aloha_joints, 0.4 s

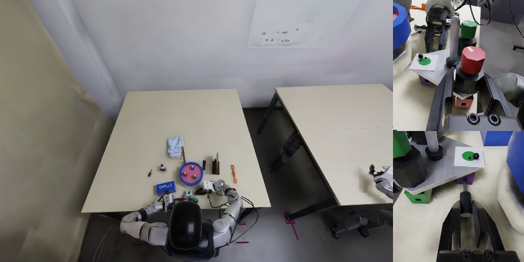R joints -65 -41 106 41 72 -42 61, 249 -33 8, -17 90 -40, 98 20 2, 13. L joints -25 72 -71 -9 -47 -36 -29, 178 44 53, 17 -97 -20, -98 -18 3, 29. Camera -65 -41 1072, 62 1 -79, 0 -100 -2
[-0.438, 1.261, -1.231, -0.150, -0.824, -0.626, -0.510, 0.36, -1.132, -0.723, 1.849, 0.716, 1.262, -0.742, 1.056, 0.17]

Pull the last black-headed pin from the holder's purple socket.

[-0.438, 1.261, -1.231, -0.150, -0.824, -0.626, -0.508, 0.00, -1.110, -0.734, 1.829, 0.774, 1.298, -0.759, 1.128, 0.00]
